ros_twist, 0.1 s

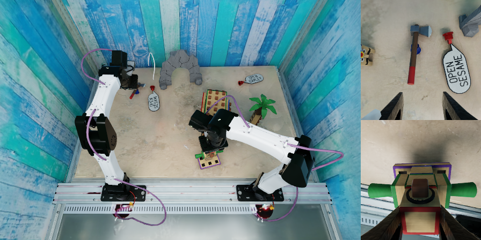R 153 -82 154, 2 2 -100, 24 -97 -2, 31. L 479 288 194, 52 1 -85, -7 -100 -5, 38. Camera -152 25 943, 49 2 -87, 0 -100 -2

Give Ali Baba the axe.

right_twist: {linear: {x: 0.001, y: 0.009, z: 0.002}, angular: {x: 0.05, y: 0.00, z: -0.04}}
right_gripper: {position: 0.000}
left_twist: {linear: {x: 0.045, y: 0.026, z: -0.093}, angular: {x: 0.02, y: 0.12, z: -0.04}}
left_gripper: {position: 0.038}
